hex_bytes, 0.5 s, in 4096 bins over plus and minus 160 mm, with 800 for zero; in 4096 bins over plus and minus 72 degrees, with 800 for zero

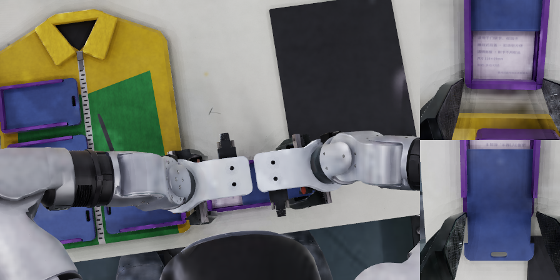R 103 968 95, -41 91 -5, -14 -1 99, 62. L 0 969 81, 34 94 5, 15 0 -99, 66. Camera 987, 0 99 15, 100 0 0

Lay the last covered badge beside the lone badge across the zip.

7E680B79D8067C58002D98008008008008008005DB
